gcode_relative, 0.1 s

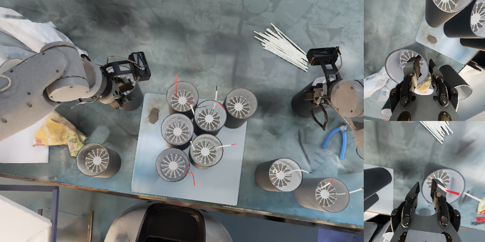R 548 -326 133, 33 9 -94, 26 -97 0, 29. L 445 197 170, 15 -29 -94, -88 -48 1, 17. Camera 239 7 928, 21 3 -98, 16 -99 0

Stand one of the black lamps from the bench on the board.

T1 G91 G1 X0.0 Y-0.2 Z0.3 A0.0 B0.0 C0.0 S0.0
T2 G91 G1 X-11.3 Y-10.4 Z-0.8 A0.3 B-0.3 C-5.2 S0.0
